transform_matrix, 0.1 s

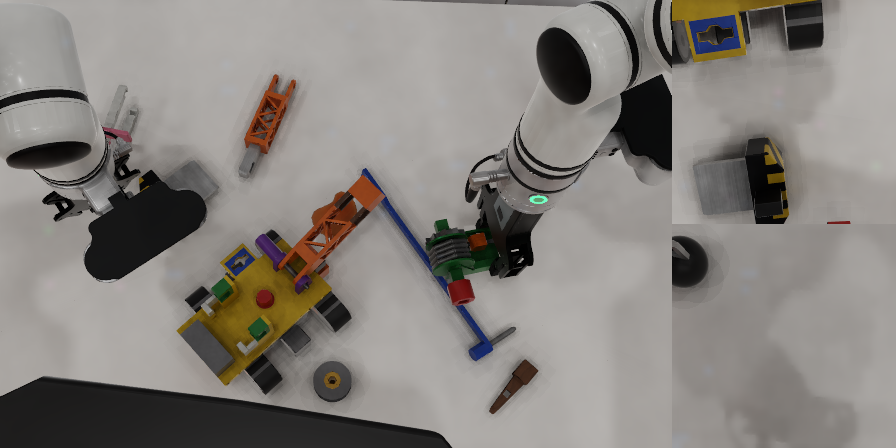R 343 -205 79, -1 0 -100, -99 -16 1, 41. L 409 195 88, 25 20 -95, -54 84 3, 13. Camera 97 -34 756, 38 -2 -93, -4 -100 0
right matrix: 0.161 -0.987 -0.007 0.343 -0.987 -0.161 0.001 -0.205 -0.002 0.007 -1.000 0.079; gripper: 0.041
left matrix: -0.800 -0.545 0.251 0.409 -0.508 0.838 0.198 0.195 -0.318 0.031 -0.948 0.088; gripper: 0.013

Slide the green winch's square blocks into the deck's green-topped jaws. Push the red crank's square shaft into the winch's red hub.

right matrix: 0.316 -0.949 -0.007 0.335 -0.949 -0.316 0.000 -0.143 -0.002 0.007 -1.000 0.100; gripper: 0.030
left matrix: -0.921 -0.321 0.219 0.403 -0.328 0.945 0.007 0.189 -0.209 -0.066 -0.976 0.116; gripper: 0.000
